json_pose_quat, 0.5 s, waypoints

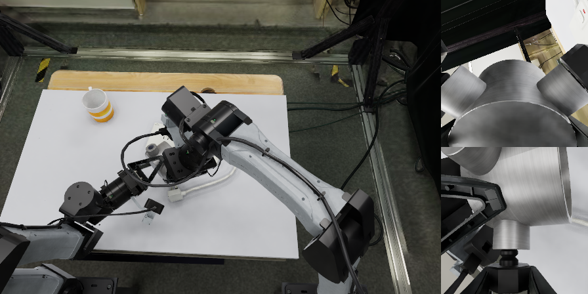R 247 56 190, -11 47 -88, 47 -75 -46, 27. L 290 108 152, 68 -73 -2, 23 25 -94, 72. Camera 15 -43 832, 43 0 -90, 3 -100 1
{"right": {"position": [0.247, 0.056, 0.190], "rotation": [0.247, -0.936, -0.250, -0.006], "gripper": 0.027}, "left": {"position": [0.290, 0.108, 0.152], "rotation": [0.362, -0.143, 0.701, -0.597], "gripper": 0.072}}

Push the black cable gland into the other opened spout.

{"right": {"position": [0.257, 0.065, 0.183], "rotation": [0.240, -0.939, -0.245, -0.003], "gripper": 0.014}, "left": {"position": [0.288, 0.106, 0.153], "rotation": [0.364, -0.144, 0.700, -0.597], "gripper": 0.055}}
